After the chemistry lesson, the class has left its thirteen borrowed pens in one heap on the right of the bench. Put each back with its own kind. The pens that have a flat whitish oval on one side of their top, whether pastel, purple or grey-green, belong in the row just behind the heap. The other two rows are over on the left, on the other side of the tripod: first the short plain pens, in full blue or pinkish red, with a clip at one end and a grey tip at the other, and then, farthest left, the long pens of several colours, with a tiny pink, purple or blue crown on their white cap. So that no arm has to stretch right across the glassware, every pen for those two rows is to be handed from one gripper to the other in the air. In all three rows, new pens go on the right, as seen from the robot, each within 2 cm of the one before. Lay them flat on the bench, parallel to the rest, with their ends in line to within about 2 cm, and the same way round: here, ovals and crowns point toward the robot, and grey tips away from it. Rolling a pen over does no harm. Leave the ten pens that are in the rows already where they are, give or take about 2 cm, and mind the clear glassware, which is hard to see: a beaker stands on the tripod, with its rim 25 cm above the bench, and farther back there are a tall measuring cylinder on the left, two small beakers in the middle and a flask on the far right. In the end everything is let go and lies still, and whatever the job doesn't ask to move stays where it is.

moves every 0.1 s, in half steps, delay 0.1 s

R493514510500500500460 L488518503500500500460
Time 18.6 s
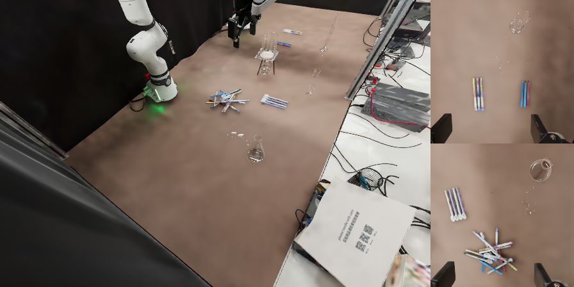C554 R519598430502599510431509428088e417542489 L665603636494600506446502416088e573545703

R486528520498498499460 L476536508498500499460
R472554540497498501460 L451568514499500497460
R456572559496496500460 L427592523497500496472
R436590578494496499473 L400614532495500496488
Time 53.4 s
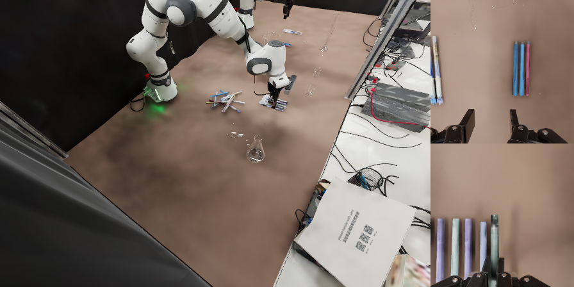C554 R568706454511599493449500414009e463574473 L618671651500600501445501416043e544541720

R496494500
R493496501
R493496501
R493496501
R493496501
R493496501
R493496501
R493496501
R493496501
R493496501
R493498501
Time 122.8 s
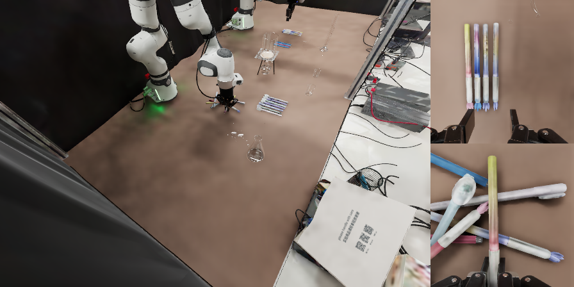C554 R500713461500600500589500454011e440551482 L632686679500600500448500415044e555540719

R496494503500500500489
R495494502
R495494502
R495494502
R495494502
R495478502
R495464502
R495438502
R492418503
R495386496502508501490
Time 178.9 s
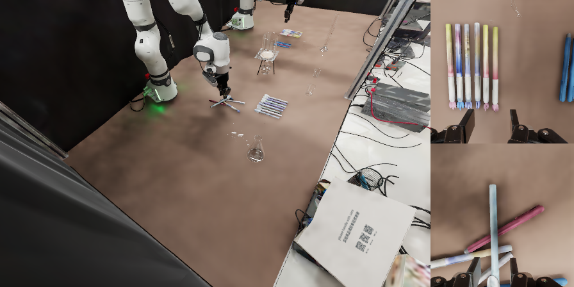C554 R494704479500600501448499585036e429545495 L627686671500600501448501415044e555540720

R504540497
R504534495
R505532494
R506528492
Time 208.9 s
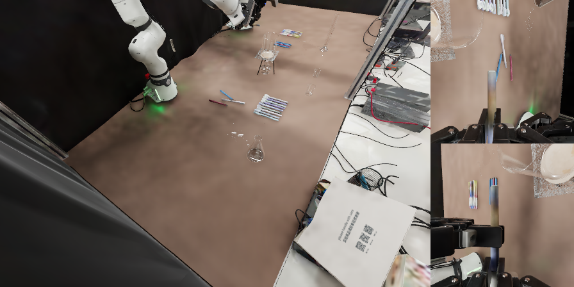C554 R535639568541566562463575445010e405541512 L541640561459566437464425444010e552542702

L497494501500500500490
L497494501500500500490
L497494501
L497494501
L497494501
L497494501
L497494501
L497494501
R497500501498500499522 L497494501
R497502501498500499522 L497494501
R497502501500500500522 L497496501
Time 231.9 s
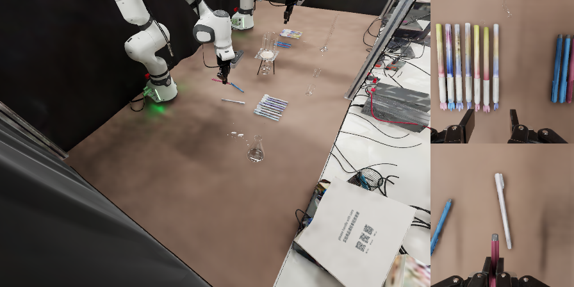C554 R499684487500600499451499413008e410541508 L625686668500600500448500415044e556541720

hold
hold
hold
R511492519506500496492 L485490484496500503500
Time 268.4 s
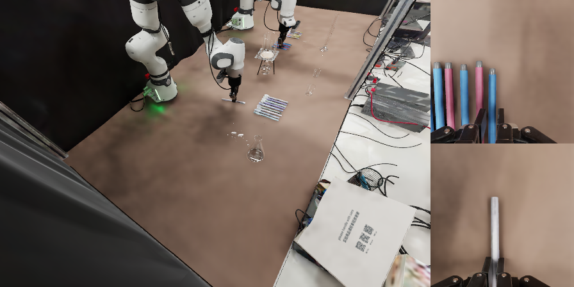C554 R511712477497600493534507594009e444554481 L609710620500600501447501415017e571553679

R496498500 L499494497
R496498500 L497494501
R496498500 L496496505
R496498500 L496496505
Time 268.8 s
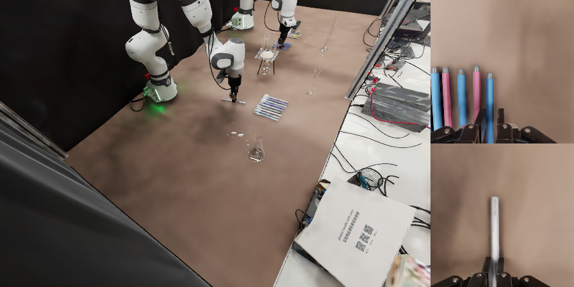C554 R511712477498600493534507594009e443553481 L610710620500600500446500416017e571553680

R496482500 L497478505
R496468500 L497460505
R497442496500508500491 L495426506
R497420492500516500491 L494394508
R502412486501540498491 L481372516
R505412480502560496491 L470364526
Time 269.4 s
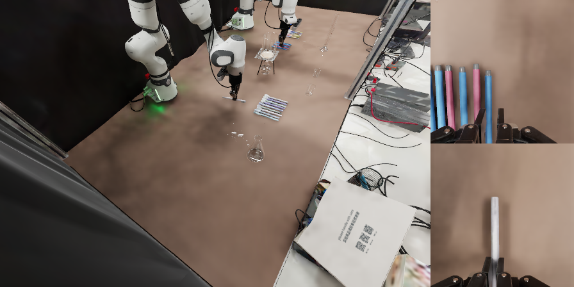C554 R512705477498600495542505591009e440551483 L609701618498600500446499416017e569549686

R508426479503578495491 L460388536502500496527
R510442478504590495491 L454418545502498496527
R511456481506590496491 L461454539502498496526
R515466483506586496491 L473478534502498496514
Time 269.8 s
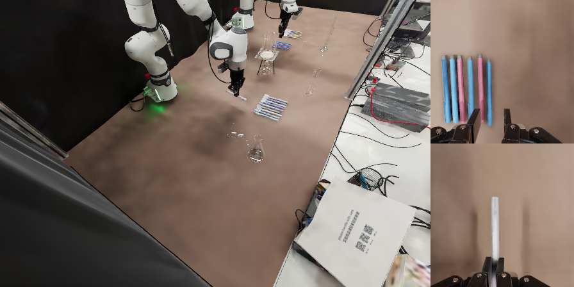C554 R514697474500600497574502567009e434548486 L605687620498600499445498416042e564544697

R514474485505568498491 L484492524
R512478488505554498491 L490496517504498495500
R510482494504534500491 L493494514504498495500
R505484498504520502491 L494494513
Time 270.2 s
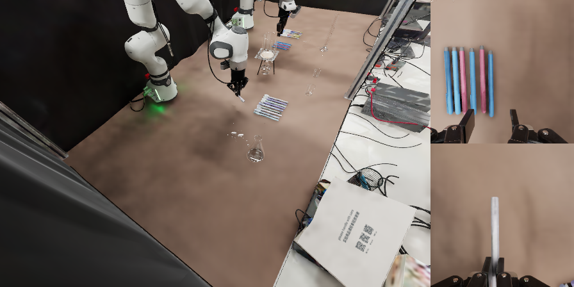C554 R516695472501600499590500543009e433547486 L604687622499600500445499416044e562543700

R504486500502512501491 L492492512
R504486502502508501491 L495492511
R504486502502506501491 L498492508
R504486502502506501491 L502494505
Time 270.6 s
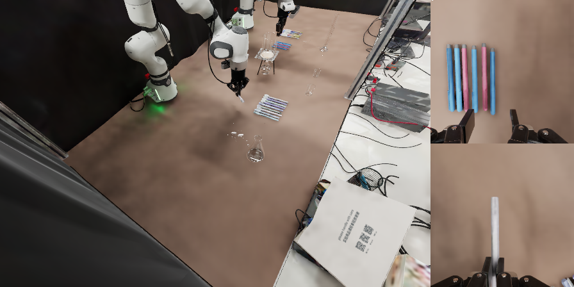C554 R516695472501600500592500540009e433547486 L603687623500600501446501416044e562543701

R502486501 L501496503
R502490501
R501494503
R499498502
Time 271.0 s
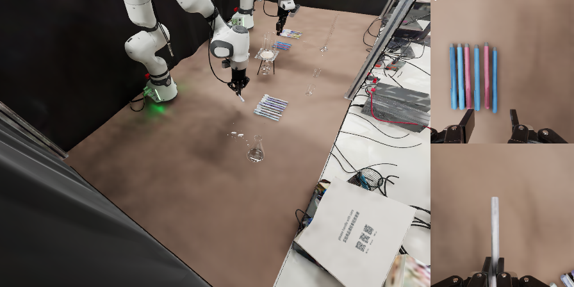C554 R517694471500600500592500538009e433547487 L603686624500600501446501416044e561542702

R499500502
hold
hold
hold
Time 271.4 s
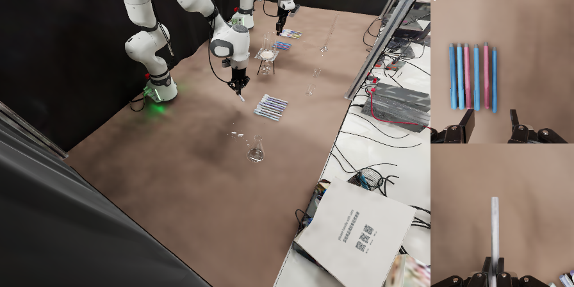C554 R517693472500600500593500538009e432547487 L603686624500600501446501416044e561542702

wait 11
R504502495500510500491
R510502489500522500491
R522502477500546500491
R534502470500564500491
R551502462501582498491
R559506460503590499491
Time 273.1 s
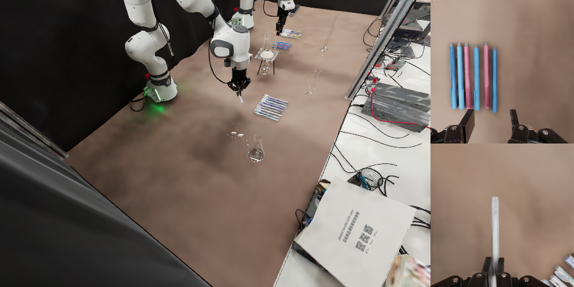C554 R518692468501600499599499511009e433547486 L603686624500600501446501416044e561543702

R565512458503596499491
R567516457504600502491 L502500496
R568518455504602502491 L502500496
R570518456504602502491
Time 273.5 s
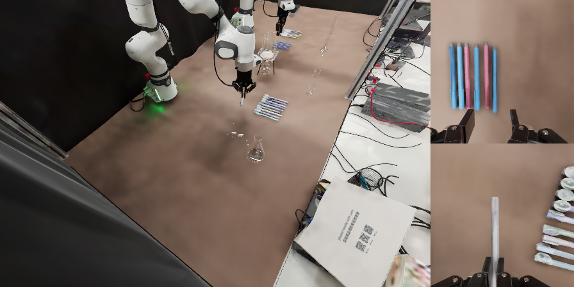C554 R525691461501600499592498462009e437549484 L603686624500600501446501416044e561543702

R570518456504600500491
R568518455503600499491
R567518452502600501491
R567518452502602501491
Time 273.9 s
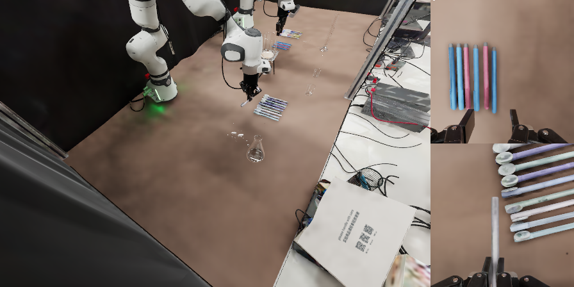C554 R533691454502600499561498421009e442552482 L603686623500600501446501416044e561543701

R567516452502602501491
R568518450502602501491
R567520452502600501491
R566524450502598501491
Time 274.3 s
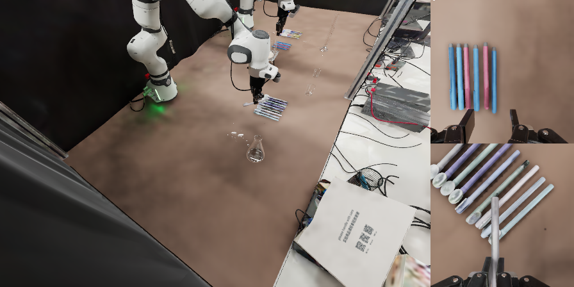C554 R541691447501600499514499401009e448556481 L603686623500600501446501416044e561543701

R564532451502594501491
R561542452502590501491
R556564458502578501491
R551584462501568503491
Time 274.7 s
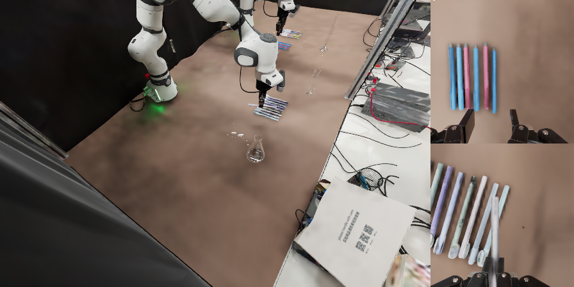C554 R547693441502600500468500405009e454561480 L603686623500600501446501416044e561543701

R540588472499546502491
R532584480499528502491
R525562485497514501491
R521540488498508499491
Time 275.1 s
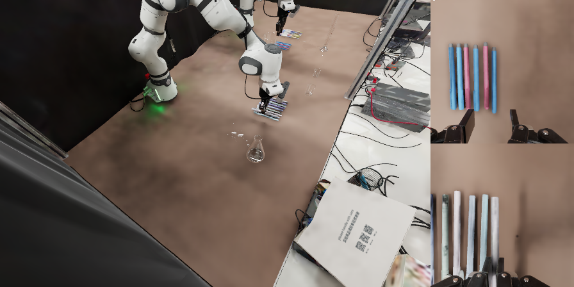C554 R550703439500600500452500412009e460567479 L603686623500600501446501416044e561543701

R519522489496506498491
R519514489496506498491
R516514490496506498491
R515516492
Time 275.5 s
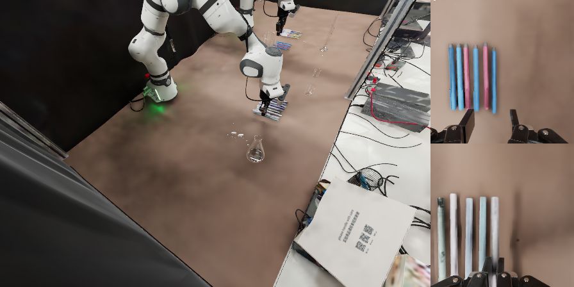C554 R551704439500600500450500413009e461569478 L603686623500600501446501416044e561543701

R512518493
R510516494
R507512495
R504504497
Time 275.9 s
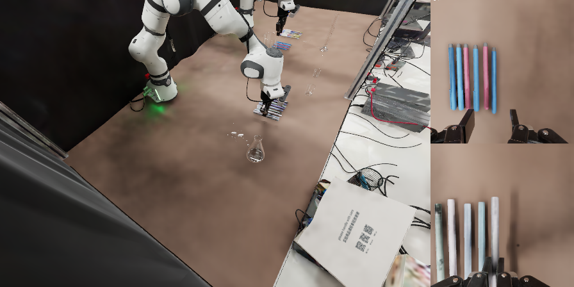C554 R552706438500600499449499414009e463570478 L603686623500600501446501416044e561543701

hold
R498496499
R497494501
R495496502
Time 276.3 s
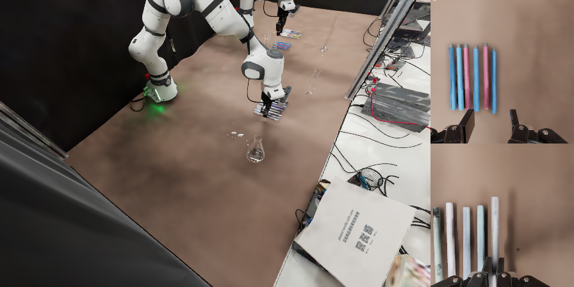C554 R553706437501600499449499414009e463571478 L603686623500600501446501416044e561543701

R495496502
R495496502
R495496502
R495496502
R495496502
R495496502
R495496502
R495496502
R495496502
R495496502
R495498502
R495500502
R495500502
R495500502
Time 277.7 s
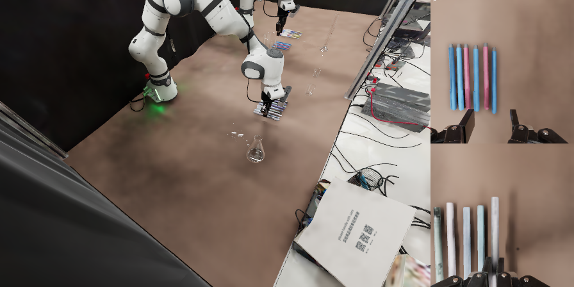C554 R553706438500600499449499414009e463571478 L603686623500600501446501416044e561543701

hold
R499504502
R499510502
R502516501
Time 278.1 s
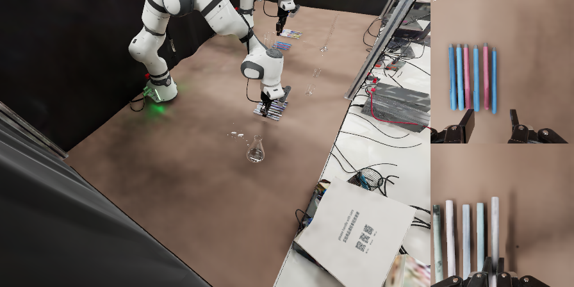C554 R552706438500600499449499414009e463570478 L603686623500600501446501416044e561543701

R502520501
R504520500
R507522499
R510522498
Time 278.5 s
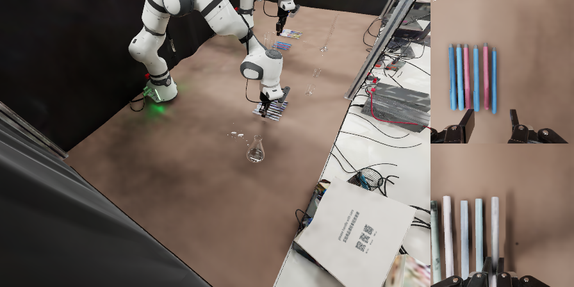C554 R551707438499600499449499414009e463570478 L603686623500600501446501416044e561543701

R512522497
R515522496
R515522496
R515520496
R515520496
R517520497499498497514
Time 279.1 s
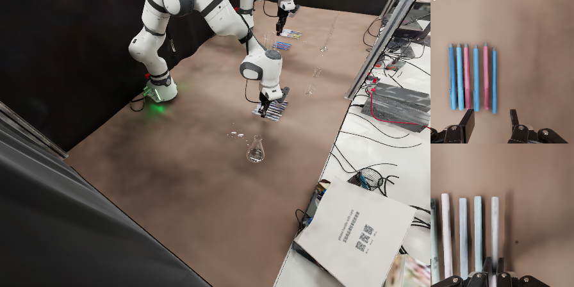C554 R550707438499600500449499414009e463571478 L603686623500600501446501416044e561543701

R518520495499498497508
R515520496499498497508
R515514496
R512508497
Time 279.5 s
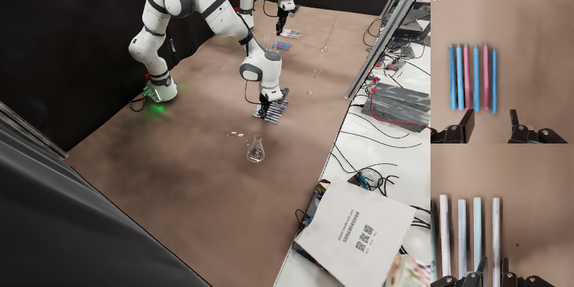C554 R551710438500600499449499414017e464572478 L603686623500600501446501416044e561543701

R511500496
R508496497
R504496497
hold
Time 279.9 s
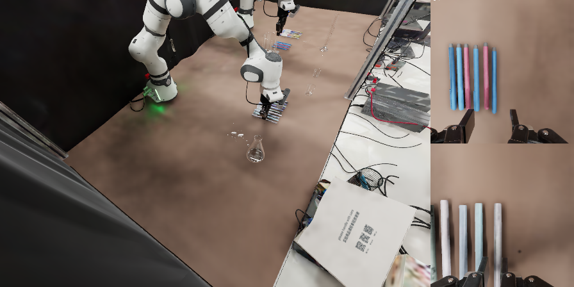C554 R553710438501600498449499414017e464573478 L603686623500600501446501416044e561543701

hold
R495500502
R495500502
R495484502
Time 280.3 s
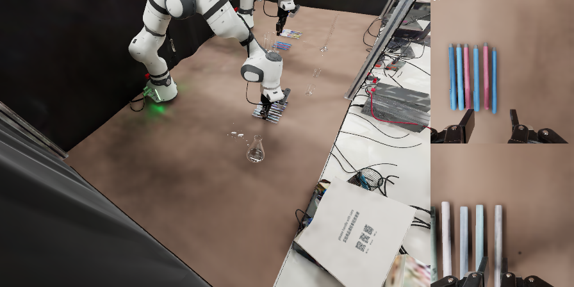C554 R553710438501600498449499414017e464573478 L603686623500600501446501416044e561543701

R496470500
R497440501
R496414503
R490386526
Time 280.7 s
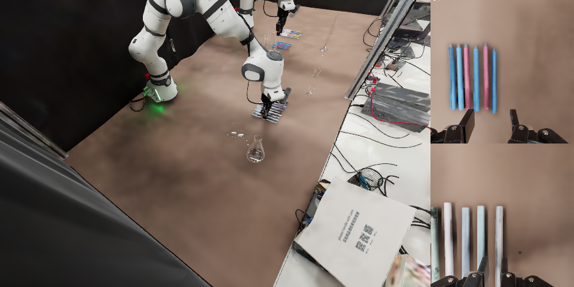C554 R554707438500600499450499414017e463571479 L603686623500600501446501416044e561543701

R484370548
R476388573501500503527
R469414594501502503527
R463448587498504504527
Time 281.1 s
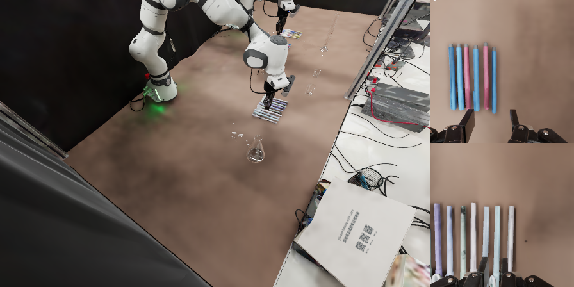C554 R555691445501600501451501413029e458564482 L603686623500600501446501416044e561543701

R462470570498506504514
R464484543496506503500
R466488519496506503500
R471488506495504502500
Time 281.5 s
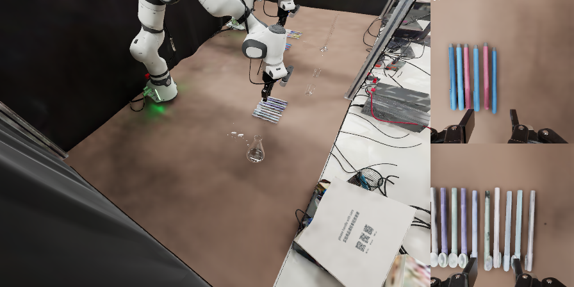C554 R554688453500600502451501413044e455561485 L603686623500600501446501416044e561543701

R475486501496504500500
R475486501496504500500
R477486502496506500500
R479486503
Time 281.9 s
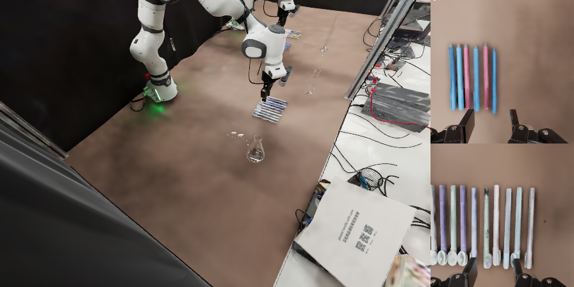C554 R552688453499600501450500413044e454560486 L603686623500600501446501416044e561543701

R486490502
R492496503
R500500500
R503504499
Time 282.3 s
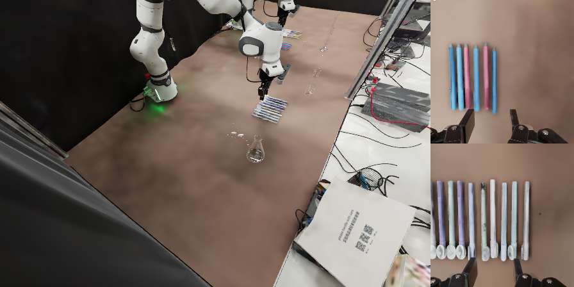C554 R550686454499600500449500414044e452558486 L603686623500600501446501416044e561543701

R506506496
R506504496
R506504496
R506504496
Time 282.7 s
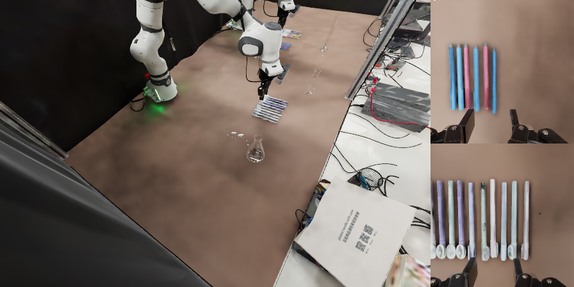C554 R550686454500600500449499414044e452558487 L603686623500600501446501416044e561543701

R505504498
R505504498
R505504498
R505504498
R505504498
R505504498
R505502498
R507502499
R505500498
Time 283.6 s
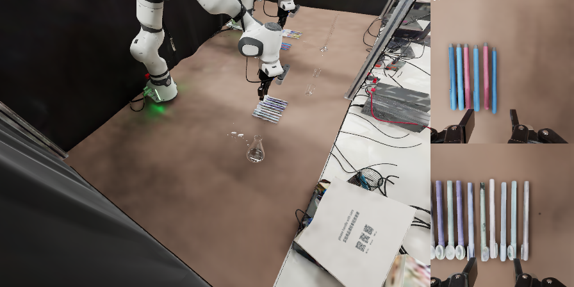C554 R550687454500600500449499414044e452558487 L603686623500600501446501416044e561543701

hold
hold
hold
hold
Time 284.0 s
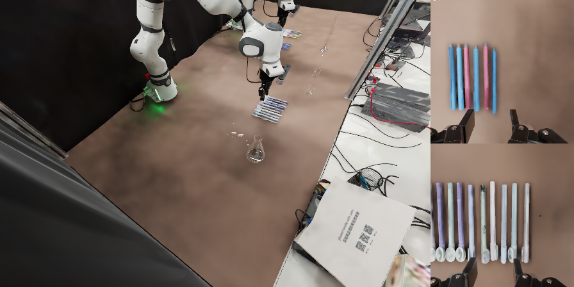C554 R551687453500600499449499414044e453558486 L603686623500600501446501416044e561543701

hold
hold
hold
hold
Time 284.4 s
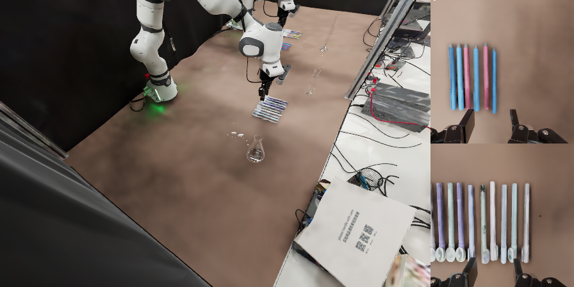C554 R551687453500600499449499414044e453559486 L603686623500600501446501416044e561543701

hold
hold
hold
hold
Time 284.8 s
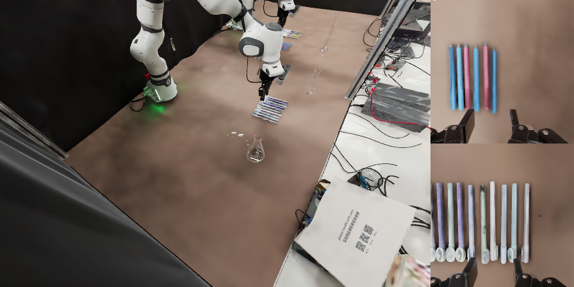C554 R551687453500600499449499414044e453559486 L603686623500600501446501416044e561543701

hold
hold
hold
hold
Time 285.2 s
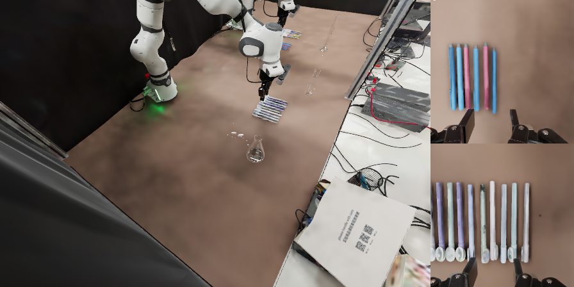C554 R551687453500600499449499414044e453559486 L603686623500600501446501416044e561543701

done
